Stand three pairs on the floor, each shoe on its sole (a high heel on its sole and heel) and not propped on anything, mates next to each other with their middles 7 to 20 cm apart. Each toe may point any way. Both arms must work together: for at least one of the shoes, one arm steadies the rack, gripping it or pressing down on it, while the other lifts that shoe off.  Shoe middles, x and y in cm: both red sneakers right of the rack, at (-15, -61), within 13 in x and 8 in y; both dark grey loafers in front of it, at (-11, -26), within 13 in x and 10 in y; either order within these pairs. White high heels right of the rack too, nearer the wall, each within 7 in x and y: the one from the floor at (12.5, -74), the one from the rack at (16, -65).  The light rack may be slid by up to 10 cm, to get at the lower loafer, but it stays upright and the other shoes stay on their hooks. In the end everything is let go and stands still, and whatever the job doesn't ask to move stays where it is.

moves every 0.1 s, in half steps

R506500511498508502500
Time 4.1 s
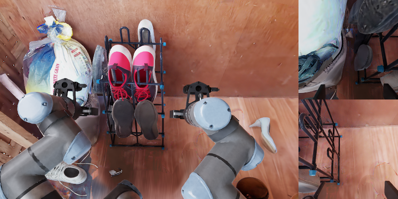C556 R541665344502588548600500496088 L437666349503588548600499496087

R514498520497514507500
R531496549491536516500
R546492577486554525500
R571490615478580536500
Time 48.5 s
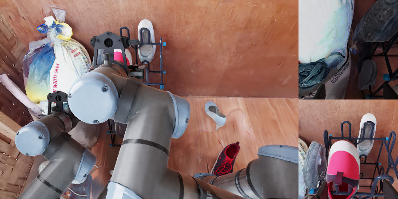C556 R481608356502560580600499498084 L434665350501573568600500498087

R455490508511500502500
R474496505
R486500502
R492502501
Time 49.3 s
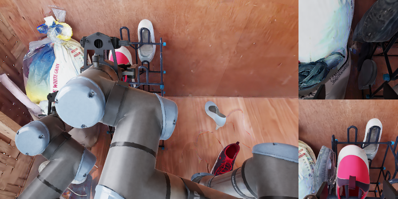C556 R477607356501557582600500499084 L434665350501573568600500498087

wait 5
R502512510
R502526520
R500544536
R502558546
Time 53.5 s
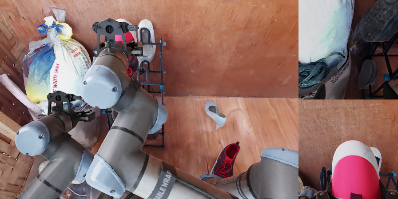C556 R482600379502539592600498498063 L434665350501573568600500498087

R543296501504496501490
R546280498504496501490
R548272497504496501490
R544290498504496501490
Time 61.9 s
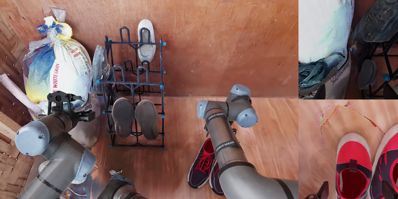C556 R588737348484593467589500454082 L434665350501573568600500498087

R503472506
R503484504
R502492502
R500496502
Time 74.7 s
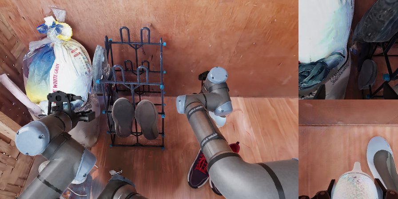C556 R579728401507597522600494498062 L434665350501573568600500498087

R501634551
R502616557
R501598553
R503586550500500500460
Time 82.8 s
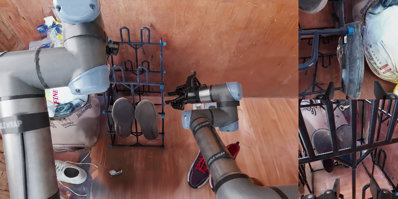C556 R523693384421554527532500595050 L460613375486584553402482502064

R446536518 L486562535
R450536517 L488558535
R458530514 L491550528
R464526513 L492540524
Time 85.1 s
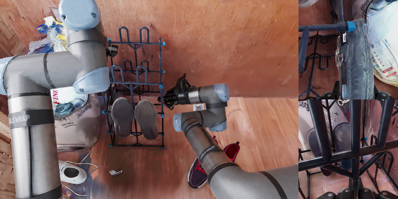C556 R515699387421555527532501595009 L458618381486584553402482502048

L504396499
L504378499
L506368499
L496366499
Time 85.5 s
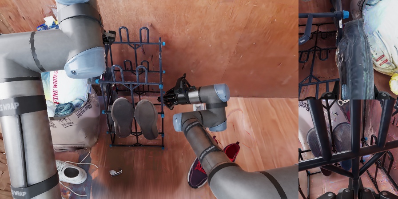C556 R515699387421555527532501595009 L458605381486584553402482502048

L485370497
L454400494
L423430491
L421458492
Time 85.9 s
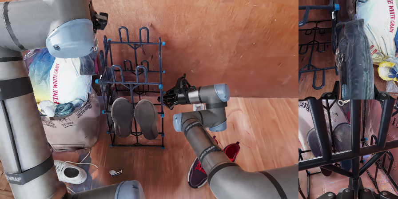C556 R515699387421554527532500595009 L454593381486584553402482502048

L428476493
L450488495
L469492497
L486496499
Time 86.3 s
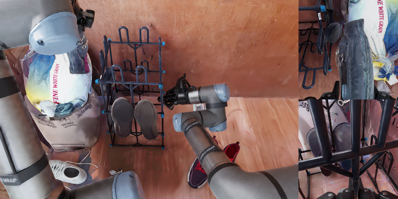C556 R515699387421554527532500595009 L446590380486584553402482502048

L493496497
L498496498
L500496498
L502496498
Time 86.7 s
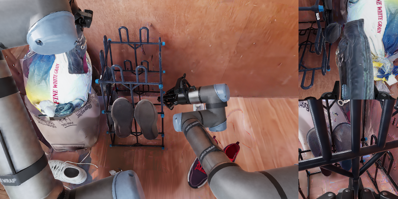C556 R515699387421554527532500595009 L445590380486584553402482502048

L502496498
L502498498
L502498500
hold
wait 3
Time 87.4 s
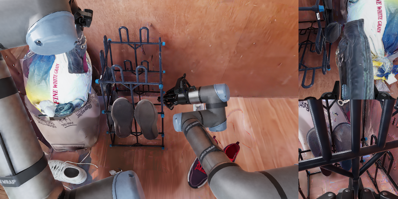C556 R515699387421554527532500595009 L445590380486583553402482502048

hold
R504498501
R507500503
R518498507
R526498512
R535496516
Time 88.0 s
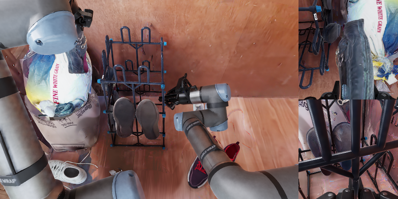C556 R517699387421555527532501595009 L445590380486584553402482502048

R542496519
R544496521
R547496522
R549496524
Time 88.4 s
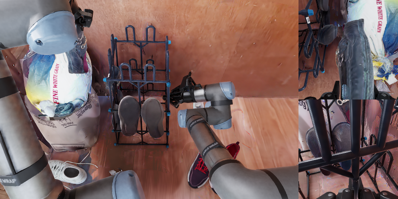C556 R522699390421555527532501595009 L445590380486584553402482502048

R549498524
R549498524
R549498524
R547496522
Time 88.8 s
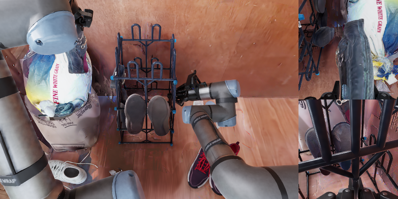C556 R528699392421555527532501595009 L445590380486584553402482502048

R546496520
R538496518
R529496513
R518496509
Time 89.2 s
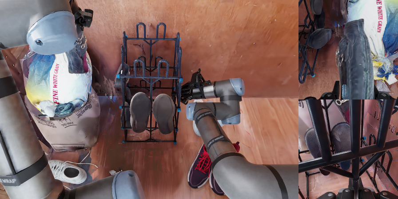C556 R533699394421555527533501595009 L445590380486584553402482502048

R511496506
R505496505
R503496504
hold
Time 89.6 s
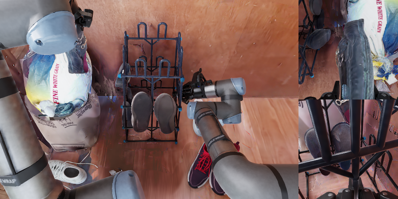C556 R534699395421555527532501595009 L445590380486583553402482502048

hold
hold
hold
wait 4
R500502500502500500540
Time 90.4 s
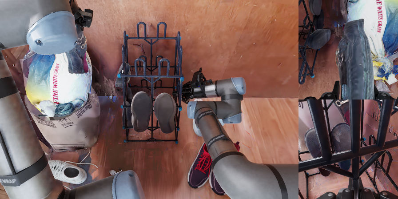C556 R534699395421554527532500595009 L445590380486583553402482502048

R500502500502500500540
R500502500502500500540 L501504482498502500490
R500502498500500500540 L504510463494506501490
R515494491498502500529 L509522413486514502490
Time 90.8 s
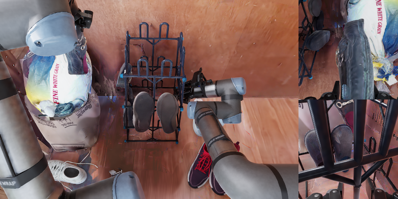C556 R534698395420554527532499595043 L445590378486584553402482503048

R530484487498500500513 L516534371481522505490
R563462479498502498500 L527554333471534507490
R590444472 L539572308463542511490
R627432469497508494500 L557596305455552512490
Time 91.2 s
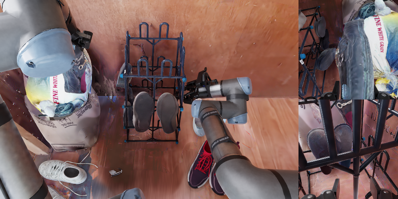C556 R540695393421555527533500594050 L448596360490589544404480517048

R655428468494514491500 L573614308450558513490
R686432471491522485500 L591636327444566516490
R709436475488530480500 L604650343440570517490
R724442478488534476500 L613662360436574517490
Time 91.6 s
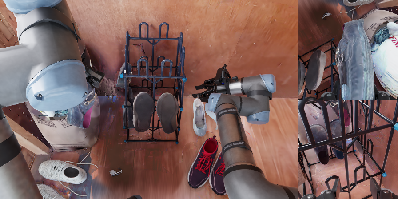C556 R561687390426560532541501591050 L458612338493596526413482546048

R734444479485538474500 L619668371434576520490
R736446478485538474500 L623672379434576520490
R738446478485538474500 L623672383434578520490
R718450479486536476500 L624674385434578520490
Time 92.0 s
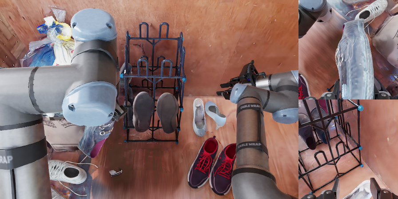C556 R589681388439569539555501584050 L473632324490600501433493574048

R696458483486532478500 L624674386434578520490
R654468487489526484500 L624674386432578520490
R616476489492520487500 L624674386432576520490
R576484493494512491500 L624674386432576520490
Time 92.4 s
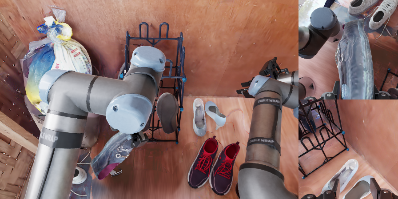C556 R609677386449575542564500577050 L489653311479595478461512591048

R544490494497508494500 L622674387435576522490
R524494498 L620674387435578522490
R512498498 L618676389434578520490
R506498499 L609684393432578520490
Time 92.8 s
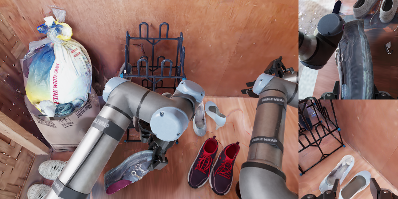C556 R613676386452576543566500575050 L504674298462585463489536593048

L600692399432578520490
L581704408434576520490
L565712417434574520490
L542722429438572519490
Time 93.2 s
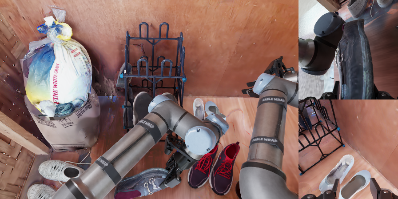C556 R614676386452577543566500575050 L515698287442569457513560579048

L524728441438570519490
L508726452442566516490
L499722458446564516490
L494696467454554514490
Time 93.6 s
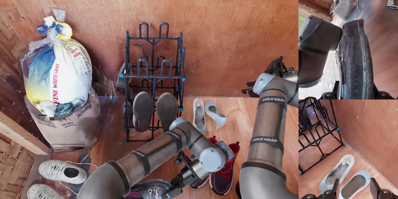C556 R614676386452577543566500575050 L517722282428556459526576559048

L491670473461546511490
L493634481473532509490
L494608487481522505490
L497588492489512504490
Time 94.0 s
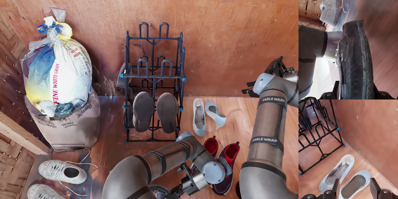C556 R614676386452577543566500575050 L516742279419547465532585542048

L497578494494506503490
L498564498
L498554498
L500538500
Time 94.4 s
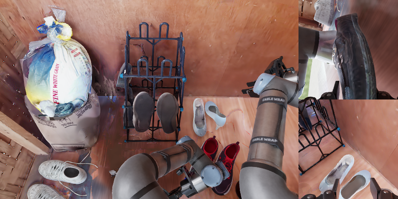C556 R614676386452577543566500575050 L516751278418545466532587539048

L500524500
L500514500
L500508500
L500506500
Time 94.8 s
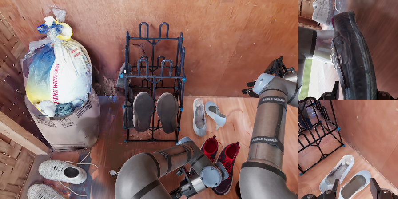C556 R613676386452577543566500575050 L516753278418545466532587539048

L500504500
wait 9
L500502500500502500514
L500502502500502500512
L500502502500502500512
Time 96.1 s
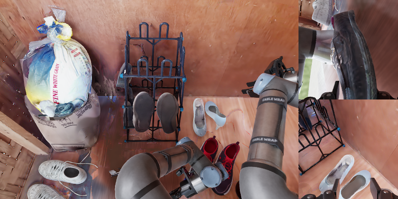C556 R613676386452577543566500575050 L516753278418545466532587539050

L500502502500502500512
L513496506500500500509
L524488510
L546476516
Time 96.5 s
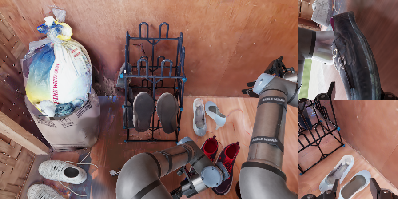C556 R613676386452577543566500575050 L517753279417545467532587538060

L561466524
L561466522
L554470521
L539478513
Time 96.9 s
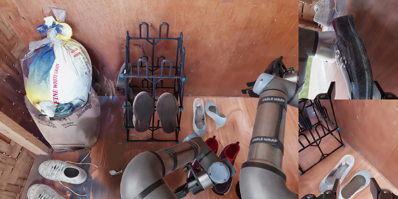C556 R613676386452577543566500575050 L524749281417545467532587539060

L524486508
L513492504
L506496501
L504498499
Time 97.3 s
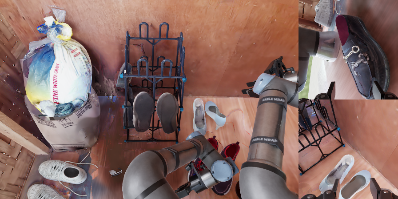C556 R613676386452577543566500575050 L526748282417545467532587539060

hold
hold
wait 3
L492484503502500498527
L485470507505500495527
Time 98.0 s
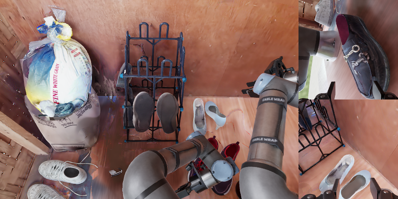C556 R613676386452577543566500575050 L526748282418546466532586539060

L466426516514498487527
L447390524521496480527
L430352531530494472512
L417326537533492468500
